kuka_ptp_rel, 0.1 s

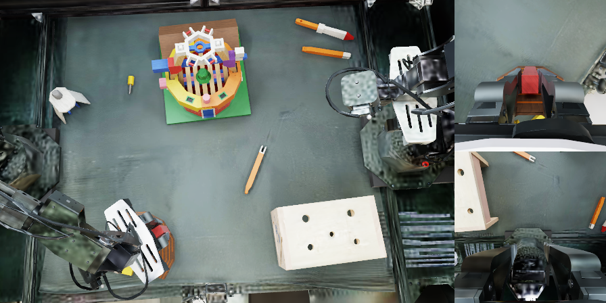R joints -2 -40 25 0 103 -1, 4 -319 284, 2 3 -100, 100 0 2, 36. L joints -34 6 13 15 65 110, -172 104 139, 15 -22 -96, -87 -50 -2, 18. Camera -191 -26 901, 23 -2 -97, -5 -100 0

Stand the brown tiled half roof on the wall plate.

R: PTP_REL {A1 0.07, A2 -0.04, A3 0.02, A4 -0.09, A5 0.02, A6 0.05}
R: GRIP(36.1)
L: GRIP(0.0)
